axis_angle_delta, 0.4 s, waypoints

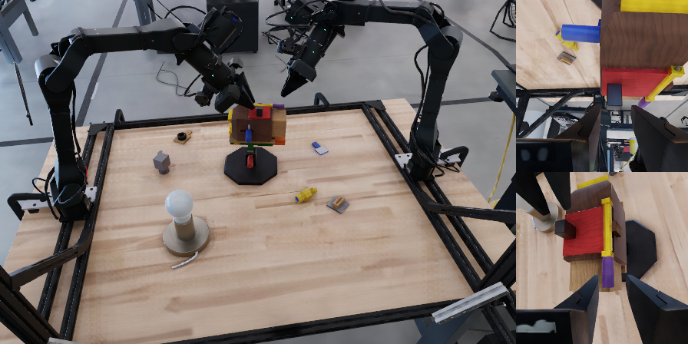R 154 -101 227, -24 60 -77, 91 -15 -40, 22. L 108 -4 235, -14 -68 -72, 99 -17 -2, 24. Camera -659 95 726, 72 -11 -69, -15 -99 0

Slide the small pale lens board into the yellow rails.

right position: 0.0 0.0 0.0; rotation: -0.96 0.18 -0.21 0.1; gripper: 2.2
left position: 0.1 0.6 0.6; rotation: 0.62 0.11 0.78 0.2; gripper: 2.5
